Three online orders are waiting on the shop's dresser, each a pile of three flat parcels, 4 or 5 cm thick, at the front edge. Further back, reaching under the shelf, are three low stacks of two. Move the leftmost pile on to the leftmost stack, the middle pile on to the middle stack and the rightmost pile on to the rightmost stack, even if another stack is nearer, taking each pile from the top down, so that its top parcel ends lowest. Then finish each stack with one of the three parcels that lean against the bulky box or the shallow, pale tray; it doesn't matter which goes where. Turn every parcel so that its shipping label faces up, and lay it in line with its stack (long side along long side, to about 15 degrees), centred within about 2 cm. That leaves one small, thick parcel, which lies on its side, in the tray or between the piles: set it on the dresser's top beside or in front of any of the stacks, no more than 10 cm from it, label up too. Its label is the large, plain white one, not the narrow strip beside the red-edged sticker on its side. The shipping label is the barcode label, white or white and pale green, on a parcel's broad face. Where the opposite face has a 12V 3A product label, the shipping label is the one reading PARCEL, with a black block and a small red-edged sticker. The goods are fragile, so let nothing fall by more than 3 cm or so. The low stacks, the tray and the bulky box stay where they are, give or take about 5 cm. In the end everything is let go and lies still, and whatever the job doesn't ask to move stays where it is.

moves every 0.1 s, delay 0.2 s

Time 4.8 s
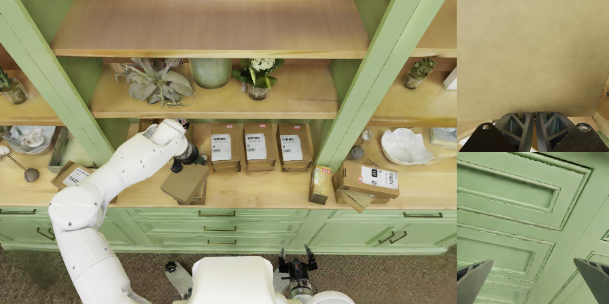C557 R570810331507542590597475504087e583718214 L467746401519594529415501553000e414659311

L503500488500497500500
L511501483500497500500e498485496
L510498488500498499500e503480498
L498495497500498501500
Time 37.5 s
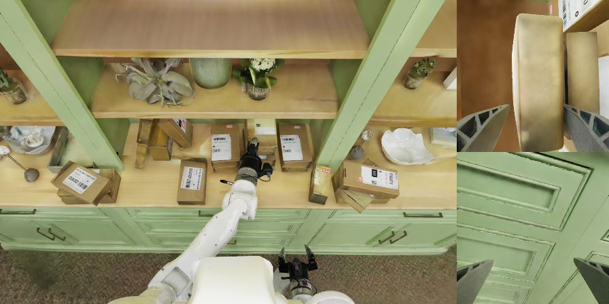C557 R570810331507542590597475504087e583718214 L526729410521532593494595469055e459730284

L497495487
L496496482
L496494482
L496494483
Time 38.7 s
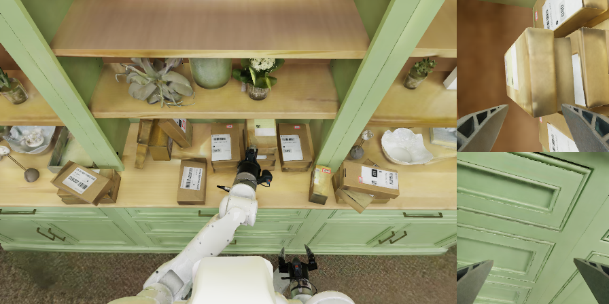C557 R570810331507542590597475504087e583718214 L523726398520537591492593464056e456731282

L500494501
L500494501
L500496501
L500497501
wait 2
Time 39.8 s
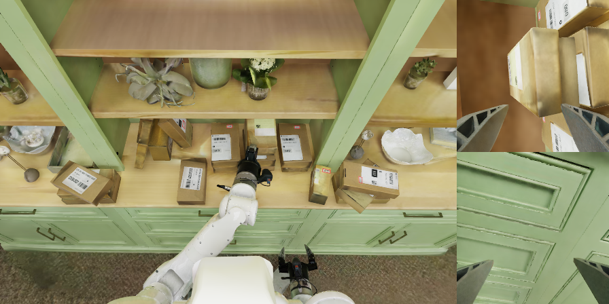C557 R569809331506542591597478504081e583717213 L522725397520538590489592463043e454730284

R475482504503500512500 L479501500497503512476
R472480505503500514500 L476503500496503514491
R476483504503500512500 L478501501498502512500
R475482505503500513500 L478502504498503511500
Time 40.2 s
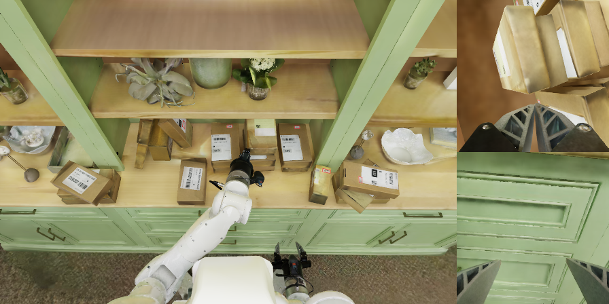C557 R559801334499538593600497502071e582717212 L513726397515546588470586460000e448728288

R472481505502499515500 L475506505496505514500
R476483505502499512500 L477504505496503511500
R476482506502499512500 L476504508496503511500
R472480507502498515500 L474508510495506513500
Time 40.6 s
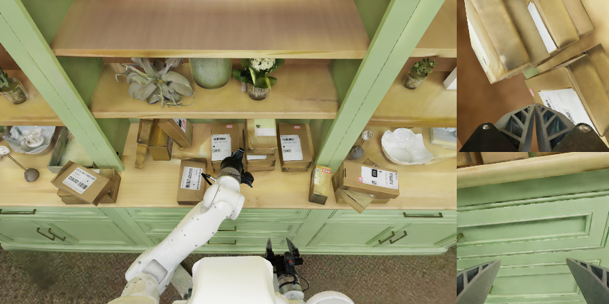C557 R549794336492534594599515503071e581716211 L504728398511552585454578458000e442725291

R477483506502498512500 L476506510496504510500
R478483507501498512500 L475508512496504510500
R473480509501497515500 L474512514495507513500
R478483508501497512500 L476508513496504510500
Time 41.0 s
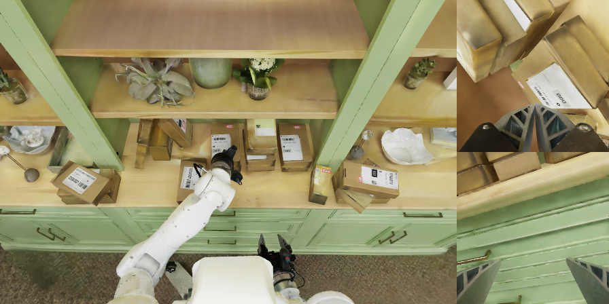C557 R540788338484531594594533505071e581717211 L497731401510559580438567459000e437721295

R480485508501497511500 L477508515496505509500
R476482510500496514500 L475512518495508511500
R480484509500496511500 L474510516496505509500
R481484510500495511500 L476510516496506509500e486483510
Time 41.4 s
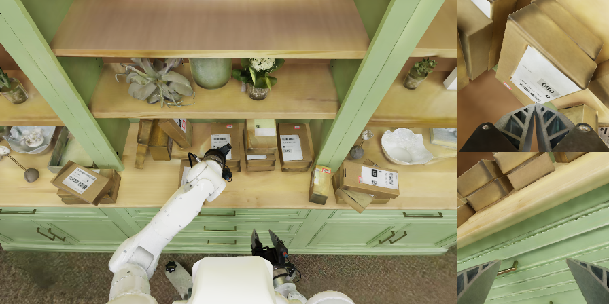C557 R530781341475526593586551509071e581718213 L487736407508566575424553462000e432716298

R477484511499494514500 L476512518495509511500e485479512
R481485510500496511500 L475510516496506509500
R481486510499496511500 L477511515495507508500
R475485511497494514500 L476516517493510511500
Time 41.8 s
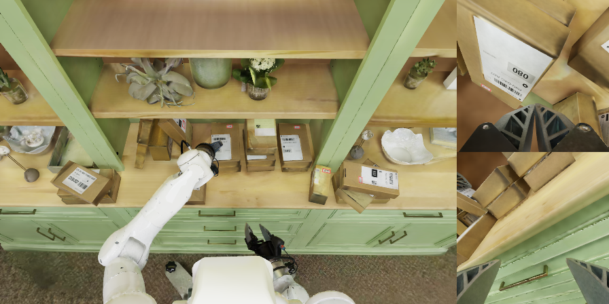C557 R523776345465522591576564514071e582720216 L478740413506571571415540467000e427710302

R482486510499496511500 L478512514495506508500
R481487508499496512500 L480514511494507508500
R474489507496495516500 L479521512491511510500
R470489507496495517500 L475525512489510511500
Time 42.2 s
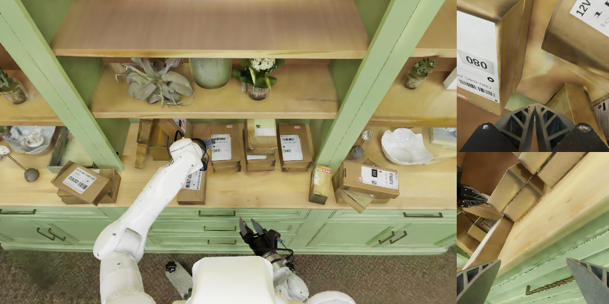C557 R514771348455518588562577516071e581722219 L471746418505577563406526477000e426704306

R470490505496496518500 L478526510488511510500
R470494502495497518500 L484529505487511509500
R470495500494497518500 L484530503487510509500e516472520
R469497496494497518500 L490529499488510507500e519471519
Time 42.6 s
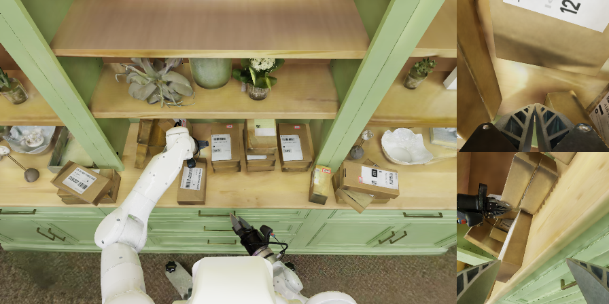C557 R503767350447511584539591513071e577726223 L462757422503587549401508490000e430696313

R469499494494498518500 L488526498488509507500
R472502492494499516500 L491516489493503504500
R474502492494500515500 L495505482497498501500
R479503492495500512500 L496503477499494499500e472507488
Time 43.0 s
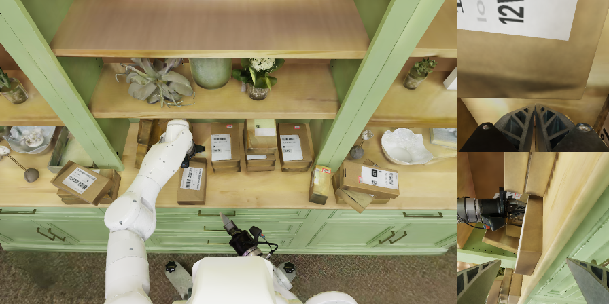C557 R491766348443504582514599506071e570729224 L458767420499594535400499501000e434689317

R481503492496500510500 L493502476500490500500e473504488
R489502495498500506500 L490502474499490501500
R495501498 L491503474499490500500
L492504475499489499500
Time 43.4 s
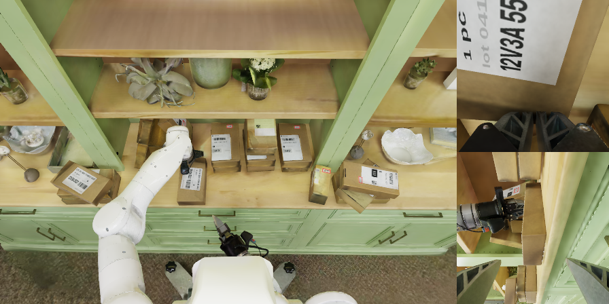C557 R484767345442500582500600500071e564730224 L455766412495594534401500488000e426691314

L493503474499489499500
L492502475500490500500e482501489
L492502475500490500500e483498490
L490503474499490500500
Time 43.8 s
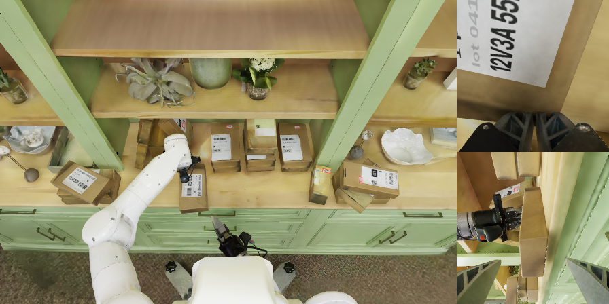C557 R484767345442500582500600500071e564730224 L452767402491594534404501471000e420693309

L492503475499490500500
L492501484499493500500
L492498494500496500500
L485489498503500501500e484485494
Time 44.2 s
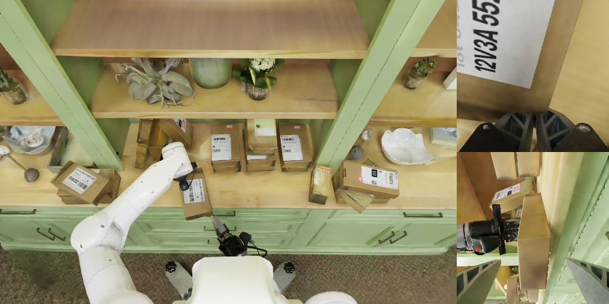C557 R484767345442500582500600500071e564730224 L448766394485594532409500458000e413692305

L481484497506504503500e475481489
L474478494509506505500
L474477489511508505500
L482485490508506503500
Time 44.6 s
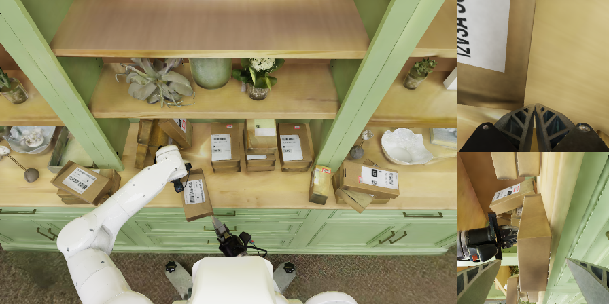C557 R484767345442500582500600500071e564730224 L442760393484590540407500462000e406689300

L486491481509506503500
L488490473513508504500
L490496475508506503500
L495501472507505503500
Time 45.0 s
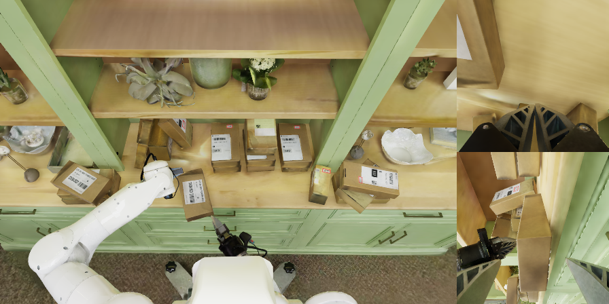C557 R484767345442500582500600500071e564730224 L435754386484580557404501473000e394684287

L499500469510507503500
L500505464508507503500
L499505464509506502500
L502505462510506502500
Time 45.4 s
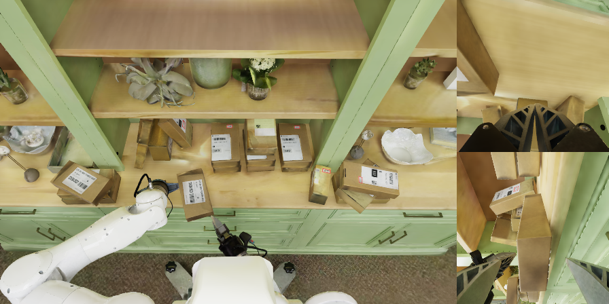C557 R484767345442500582500600500071e564730224 L434753376486572568402500480000e388681274

L501508459509506502500
L502509460509507502500
L501509459509506502500
L502510460507506501500
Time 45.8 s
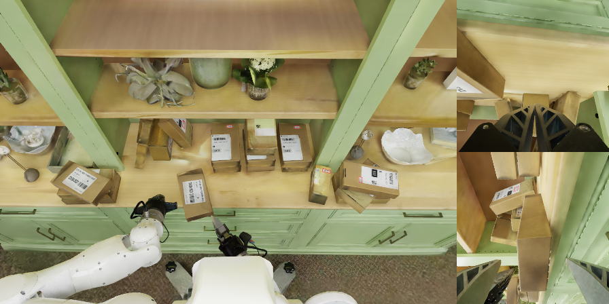C557 R484767345442500582500600500071e564730224 L435752363492558581401501489000e384676263

L502509473503504501500
L500508478503502501500
L501503481505503500500
L501508479503503500500
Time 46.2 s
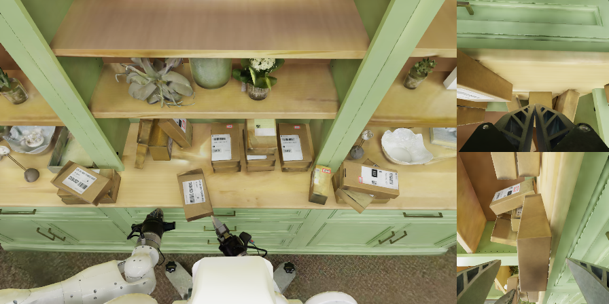C557 R484767345442500582500600500071e564730224 L436753353496549587400500495000e382672256

L500506484503502501500
L499505487502501501500
L500504489502501500500
L500504491
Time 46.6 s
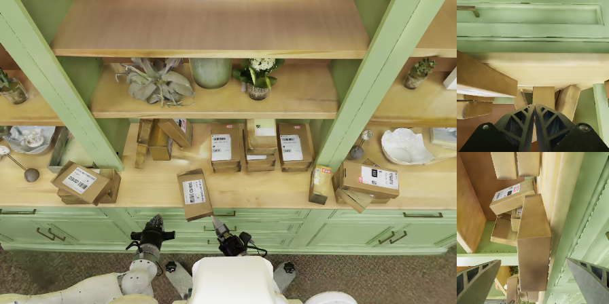C557 R484767345442500582500600500071e564730224 L437755346499544590400500499000e382672255

L499505492501501500500
L500503493502501500500
L499503492501501501500
L500503493501501501500
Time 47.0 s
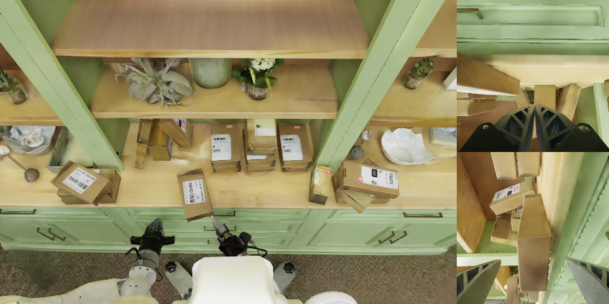C557 R484767345442500582500600500071e564730224 L437755344501541591400500500000e382672255

L499502496
L499503498
L500502499
L500502499
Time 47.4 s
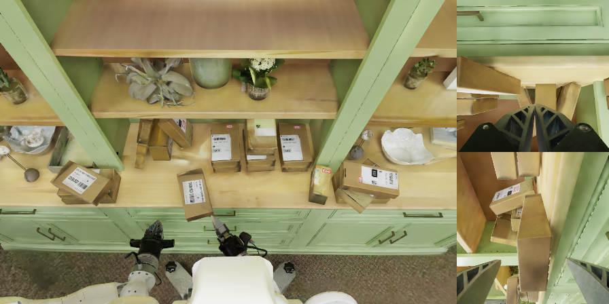C557 R484767345442500582500600500071e564730224 L437755342501540592400500501000e382672254

L500502499
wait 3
R493500506500499500500
R485501511500498500500
R480501513500497500500
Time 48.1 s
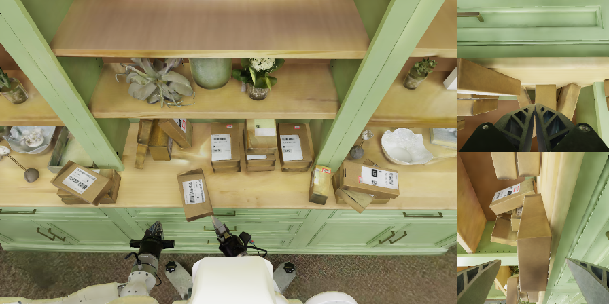C557 R483767346442500582500600500071e563731226 L437756342501540591400500501000e382673255

R480501511
R487501507
R491500508
R493501509
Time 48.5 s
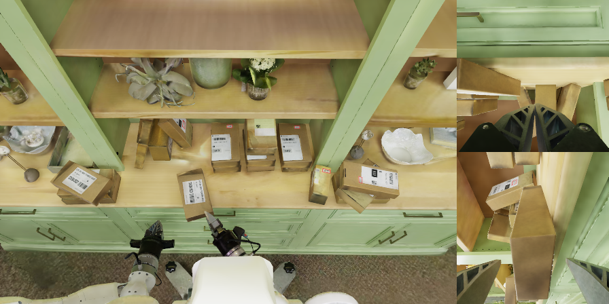C557 R476767350440499580499600500071e560733230 L437756342501540591400500501000e382673255

R492500510
R495501505
R496501504
R496501504
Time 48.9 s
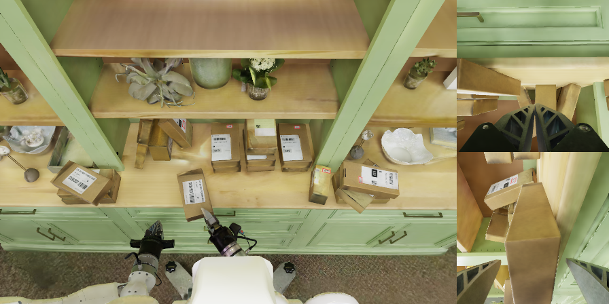C557 R474767353440499580499600500071e557734233 L437756342501540591400500501000e382673255

R496500505
R496500506
R496501505
R496501505
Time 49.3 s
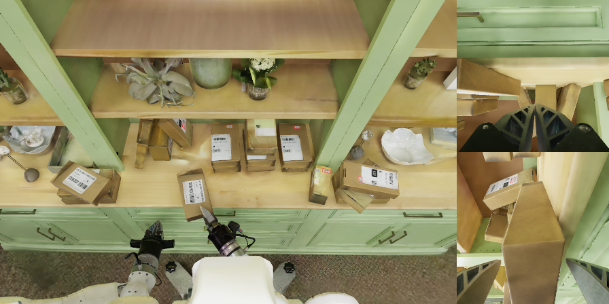C557 R472767356440499580499600500071e556734235 L437756342501540591400500501000e382673255

R498501502
hold
hold
hold
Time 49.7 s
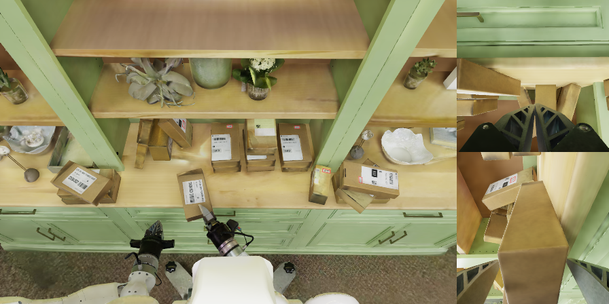C557 R472767357440499580499600500071e555735236 L437756342501540591400500501000e382673255

R499501500500500499460
R500500500500500499460
R500499500500500500460
R500502500499500500460
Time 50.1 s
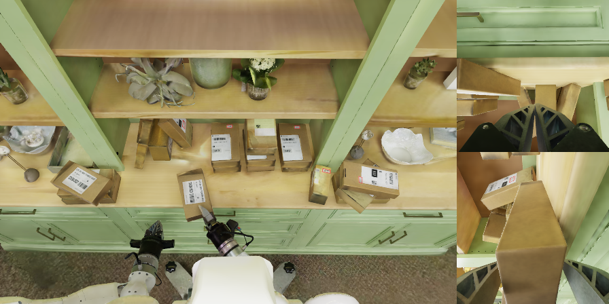C557 R471767357440500580500600500043e555735236 L437756342501540591400500501000e382673255

R500501500499500500460
R500501500500500500460
hold
hold
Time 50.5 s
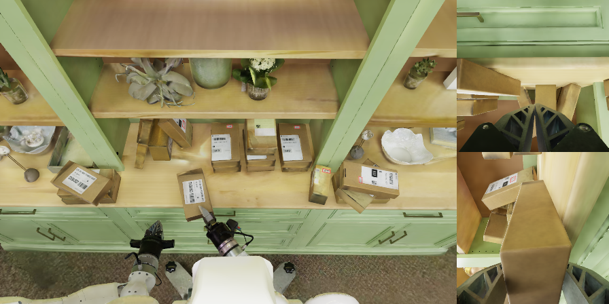C557 R471767357440500580500600500043e555735236 L437756342501540591400500501000e382673255

hold
hold
R500491502
R501480504501500500490
R501471509505501502490
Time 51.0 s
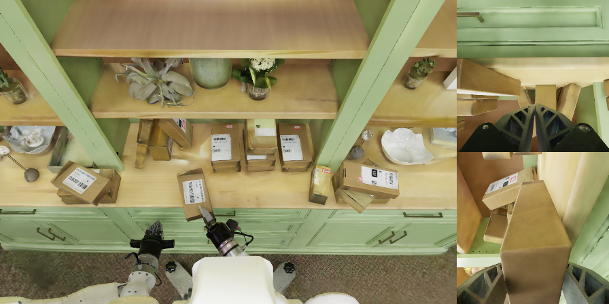C557 R471767357440500580500600500043e555735236 L437756342501540591400500501000e382673255

R500465513508501504490
R498461517509501505490
R498458519510500506490
R501455519510499507490
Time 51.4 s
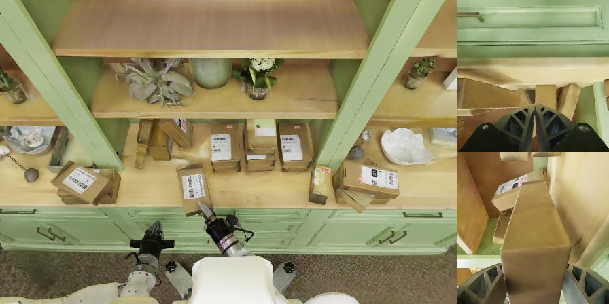C557 R471757360441494580497600506043e555735237 L437756342501540591400500501000e382673255

R505456520508499507490
R515455521508499507490
R522453522508499508490
R517469515519505487490
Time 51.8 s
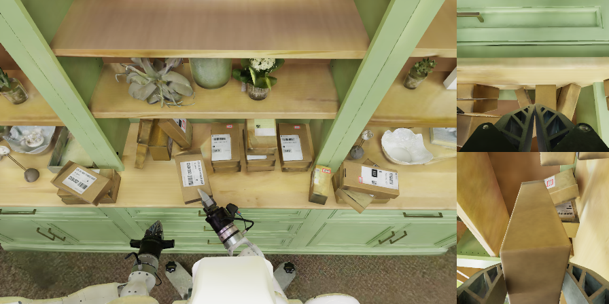C557 R472742367440481578488598515043e555736242 L437756342501540591400500501000e382673255

R507484506530511467490
R499491499533512461490
R498491498532512461490
R498491498532512461490
